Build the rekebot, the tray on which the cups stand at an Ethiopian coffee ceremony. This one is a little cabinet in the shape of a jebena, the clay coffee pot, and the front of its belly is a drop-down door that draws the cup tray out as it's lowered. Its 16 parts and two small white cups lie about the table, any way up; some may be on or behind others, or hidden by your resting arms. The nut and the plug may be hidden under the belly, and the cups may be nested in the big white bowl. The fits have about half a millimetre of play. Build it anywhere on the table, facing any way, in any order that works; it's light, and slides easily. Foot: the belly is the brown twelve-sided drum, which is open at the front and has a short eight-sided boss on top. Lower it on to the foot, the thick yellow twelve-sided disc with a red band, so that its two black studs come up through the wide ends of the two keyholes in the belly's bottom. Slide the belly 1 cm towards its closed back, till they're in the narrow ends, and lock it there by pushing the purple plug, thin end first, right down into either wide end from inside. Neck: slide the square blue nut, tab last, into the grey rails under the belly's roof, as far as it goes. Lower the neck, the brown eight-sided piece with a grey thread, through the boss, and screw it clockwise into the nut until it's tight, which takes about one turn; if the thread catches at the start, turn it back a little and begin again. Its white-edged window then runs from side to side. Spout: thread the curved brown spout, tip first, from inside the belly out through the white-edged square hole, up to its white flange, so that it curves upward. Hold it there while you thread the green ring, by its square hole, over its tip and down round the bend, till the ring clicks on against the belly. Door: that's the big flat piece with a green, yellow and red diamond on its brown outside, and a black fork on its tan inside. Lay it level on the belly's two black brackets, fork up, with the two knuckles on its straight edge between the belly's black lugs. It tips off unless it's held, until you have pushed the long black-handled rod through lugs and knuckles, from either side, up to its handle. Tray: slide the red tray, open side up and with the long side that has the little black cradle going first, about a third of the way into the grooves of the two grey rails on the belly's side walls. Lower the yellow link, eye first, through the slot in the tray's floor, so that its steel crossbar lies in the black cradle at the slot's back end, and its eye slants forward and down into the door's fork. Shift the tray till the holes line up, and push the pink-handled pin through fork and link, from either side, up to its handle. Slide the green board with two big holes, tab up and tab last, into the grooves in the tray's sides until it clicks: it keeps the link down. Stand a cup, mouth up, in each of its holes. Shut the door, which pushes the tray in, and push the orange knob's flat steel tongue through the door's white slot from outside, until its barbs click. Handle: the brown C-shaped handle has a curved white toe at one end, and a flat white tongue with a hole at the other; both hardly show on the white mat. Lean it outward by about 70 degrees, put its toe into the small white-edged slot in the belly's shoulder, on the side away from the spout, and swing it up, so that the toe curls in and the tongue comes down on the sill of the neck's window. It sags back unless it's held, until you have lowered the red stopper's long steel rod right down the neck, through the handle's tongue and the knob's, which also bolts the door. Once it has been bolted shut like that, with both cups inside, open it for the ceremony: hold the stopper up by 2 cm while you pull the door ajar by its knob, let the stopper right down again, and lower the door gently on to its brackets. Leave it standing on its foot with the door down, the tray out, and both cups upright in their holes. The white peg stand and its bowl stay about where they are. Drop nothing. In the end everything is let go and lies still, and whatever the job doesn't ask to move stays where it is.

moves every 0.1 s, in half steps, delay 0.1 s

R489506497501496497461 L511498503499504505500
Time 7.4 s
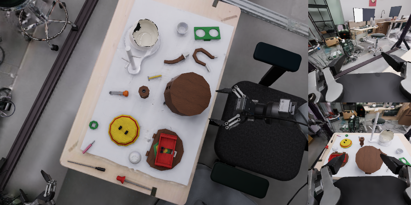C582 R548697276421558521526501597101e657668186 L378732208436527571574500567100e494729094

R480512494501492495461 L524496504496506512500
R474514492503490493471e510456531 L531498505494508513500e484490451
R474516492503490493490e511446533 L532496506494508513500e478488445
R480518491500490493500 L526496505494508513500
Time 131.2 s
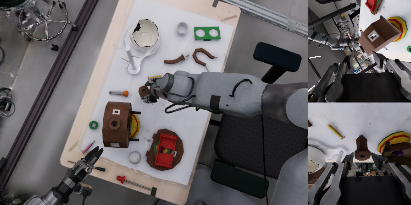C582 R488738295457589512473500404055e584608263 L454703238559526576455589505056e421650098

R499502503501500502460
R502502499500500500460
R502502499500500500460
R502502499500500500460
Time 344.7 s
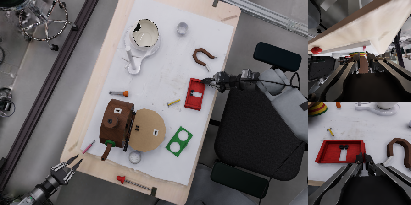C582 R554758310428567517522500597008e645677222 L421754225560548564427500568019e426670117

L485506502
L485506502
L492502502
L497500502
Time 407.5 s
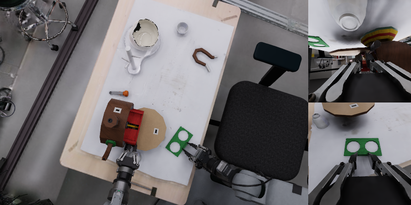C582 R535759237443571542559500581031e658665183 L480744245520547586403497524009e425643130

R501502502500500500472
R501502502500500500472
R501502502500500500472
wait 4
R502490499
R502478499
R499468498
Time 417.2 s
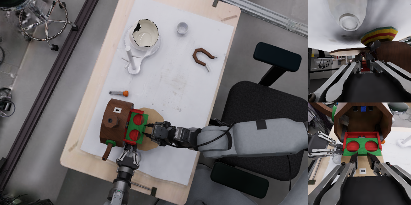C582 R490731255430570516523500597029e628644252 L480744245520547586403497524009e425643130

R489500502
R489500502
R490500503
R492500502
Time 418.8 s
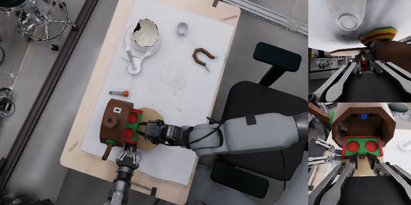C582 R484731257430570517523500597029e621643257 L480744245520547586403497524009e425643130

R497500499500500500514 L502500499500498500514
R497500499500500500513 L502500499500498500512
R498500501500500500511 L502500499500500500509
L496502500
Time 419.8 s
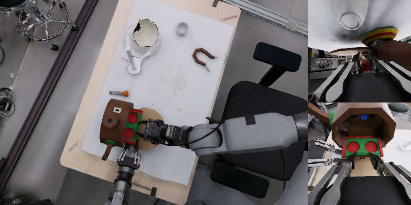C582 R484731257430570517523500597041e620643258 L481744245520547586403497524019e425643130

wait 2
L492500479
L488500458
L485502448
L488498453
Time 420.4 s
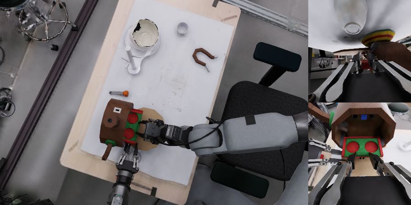C582 R484731257430570517523500597041e620643258 L480744240520547586403497524019e424642126

L490498469
L493472481
L494444487
L495456496500500500540
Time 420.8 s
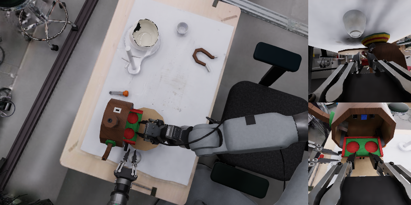C582 R484731257430570517523500597041e620643258 L478740234519547586403498523019e423639121

L498482501500500500540
L499500498500500500539
L497498499500500500520
L497498499500500500509
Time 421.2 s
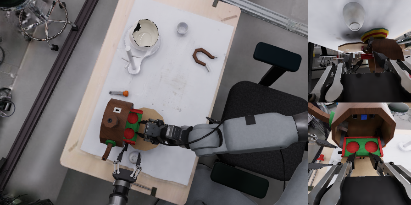C582 R484731257430570517523500597041e620643258 L478737234520547586403498524064e423636119

hold
hold
hold
hold
hold
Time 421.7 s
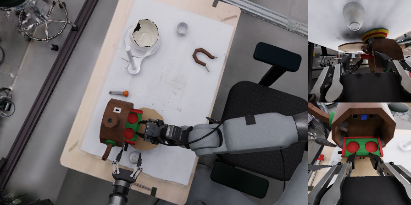C582 R484731257430570517523500597041e620643258 L478736234520547586403498524069e423636119

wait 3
L498534471492504502500e498508489
L499594409477514505500e493518465
L500614388471516502500e491524459
L494568436484506500500e495514477
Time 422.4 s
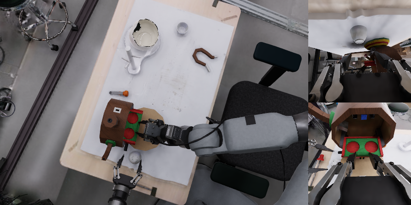C582 R484731257430570517523500597041e620643258 L479747223525555580405498531069e422637115

L496516486
hold
hold
hold
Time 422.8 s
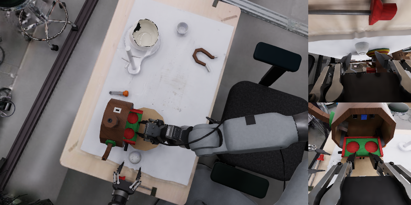C582 R484731257430570517523500597041e620643258 L478752218526558577405499532069e422639113

L503512510
L506518517497500499500
L505518520
L503510517
L503510512
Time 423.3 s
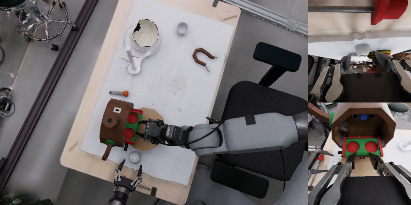C582 R484731257430570517523500597041e620643258 L479755221526559576405500532069e422641117

L503508512
L504508514
L504508514
L502508515
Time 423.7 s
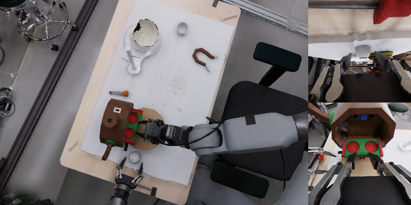C582 R484731257430570517523500597041e620643258 L480757223526559576405500532069e423643119

L502506511
L500502507501500502460
L499500503500500500460
L499500503500500500460
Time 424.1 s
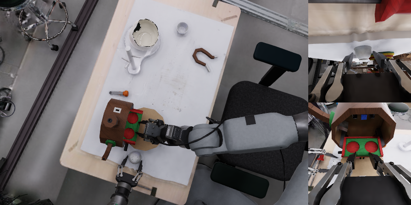C582 R484731257430570517523500597041e620643258 L480758224526559576405500532051e423644120

L499500503500500500460
L499498503500500500460
L499498503500500500460
hold
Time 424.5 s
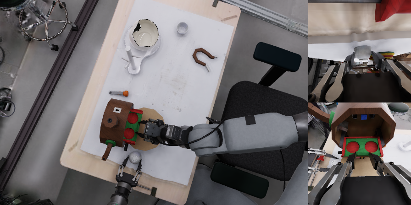C582 R484731257430570517523500597041e621643257 L480758224526559576405500532051e423643120

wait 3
R508492498 L498488501
R516484495 L500476500501498497490
R519476493 L501468502
R519476493 L502468499
R515480493 L502472499501500497490
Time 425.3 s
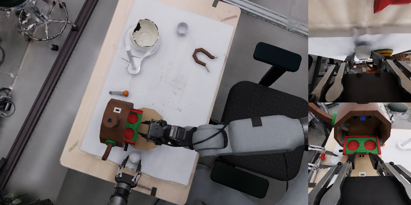C582 R487729256431570517523500597041e625644254 L480753224526559576405501531051e423641119

R513480490502498503500 L502478499500498488490
R512478486506494506500 L501484497500498481490
R515478482506492506500 L496482498502496480490
R513482483505494504500 L493488497501496486490
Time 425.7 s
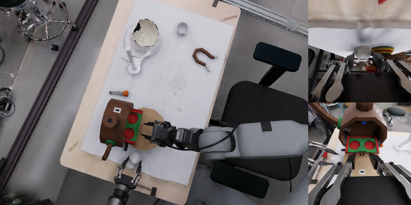C582 R490725254429568517520497598041e631645249 L481749224531557576405510531051e422640115

R504486479509490506472 L498484497500496481490
R497490472512482512472 L499480498501494474490
R499496472512484512481 L496482498503494477490
R501498474511486510495 L495482496503494477490
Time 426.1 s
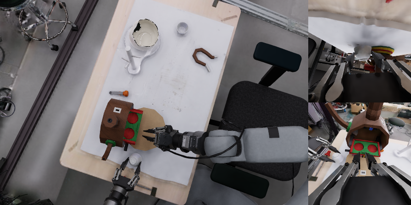C582 R490721250423562515511490599016e636646245 L481746223537551577407524528051e421641109

R498494466513482511500 L499482494501494474490
R499496472512484509500 L495484496500494477490
R499498472511484510500 L496482498502496476490
R497494472512482512500 L498480497502496476490
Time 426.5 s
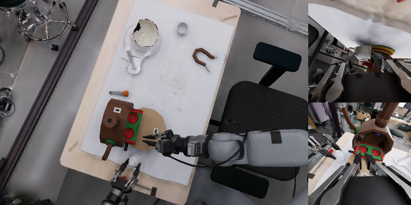C582 R489720245417554511500481598014e638646243 L481741222543544579412541525051e421644104

R502498476511486510500 L495486496501494478490
R500498477512486509500 L497484495500494477490
R499498472513484511500 L499484494501494474490
R499498475512484509500 L497484495500496477490
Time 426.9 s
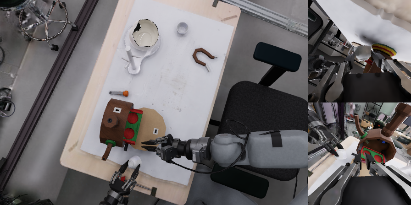C582 R488718240411546506491470595014e638646242 L481737221547535581420556523051e421647100

R501500474512484509500 L499486494500496477490
R498494473513482511500 L497482495502494476490
R499498475512484509500 L499486494500494477490
R497498476512484509500 L499486494500496477490
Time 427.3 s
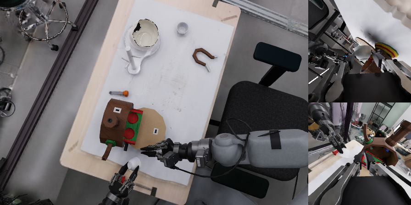C582 R488717234408539498482460590014e638645243 L481733220550526582431569520051e421650096

R498496473513484511500 L497482495501496474490
R498496478512486512500 L494486494500494477490
R498498478511486510500 L497488495499496479490
R499500479511486507500 L501486495499496479490
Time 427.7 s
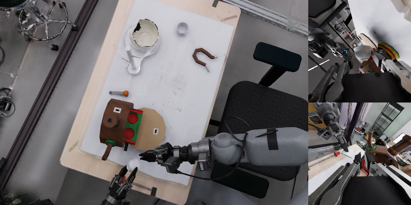C582 R487715229406532491475450583014e636645245 L481729219552517584443580519051e422653093

R497498480511486507500 L499488494500496481490
R498498485509490506500 L499492494500498484490
R500498488506492506500 L498492497500496484490
R500498488506492506500 L498486497500496481490
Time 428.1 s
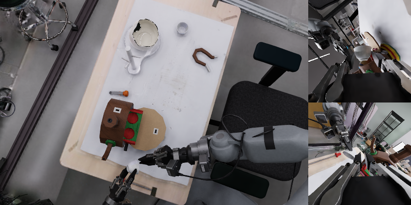C582 R486714225405527485471442576014e634645247 L481726218552510585454587518051e422655092

R498498489508492505500 L501488495500496481490
R500498488505494504500 L500490496501496483490
R500498493502496503500 L501492495500498484490
R501502495501496502500 L500494496499498487490
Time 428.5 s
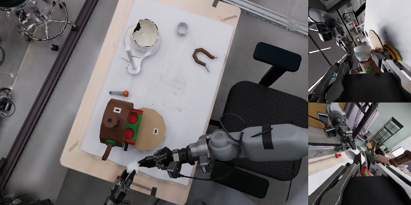C582 R486714223405525481469438572014e633644248 L481723218550503586465592517051e423658090

R500500496503498501500 L498492497500496488490
R500500496503498501500 L498492497500496488490
R500498496 L501492495501498486490
R500498496501498502500 L502492496500498488490
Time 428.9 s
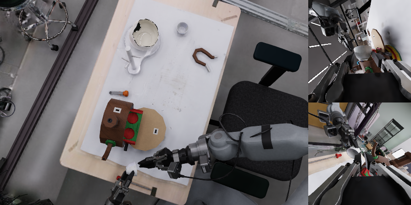C582 R486714222405525480468437571014e632644248 L480721217549498587474595516051e423659089

L500496496500498488490
L500492496500498488490
L500494496500498488490
L501492497500498488490
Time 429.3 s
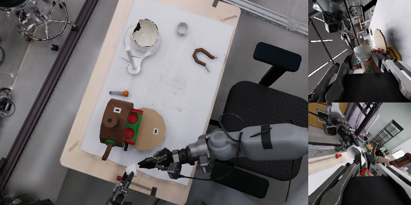C582 R486713222405524479468436570014e632644248 L480720217547494588481597516051e424661088

L502494496500498488490
L501492495500498488490
L502494496499498491490
hold
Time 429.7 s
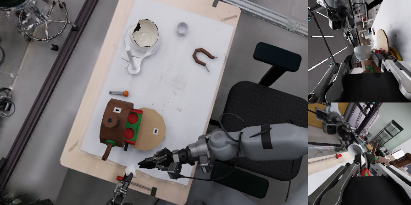C582 R486714222405524479468436570014e632644249 L480718216545491589489598516051e424662088

hold
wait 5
R495502499503500501500
R489502497
R489504497503498501500
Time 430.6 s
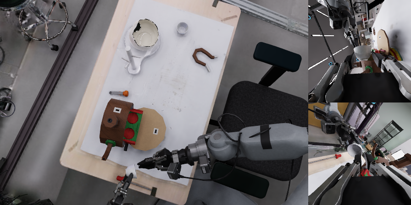C582 R485713222405524479469435570014e631644249 L481718216545490589490598516051e424662087

R490504499
R490504499
R490504499502500499500
R493504500
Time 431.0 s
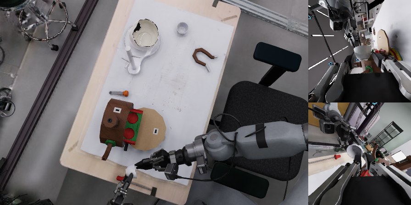C582 R483714221405524478468434568014e628644252 L481718216545490589490598516051e424662087

R496502500
R494502501
R491504501
R492504498
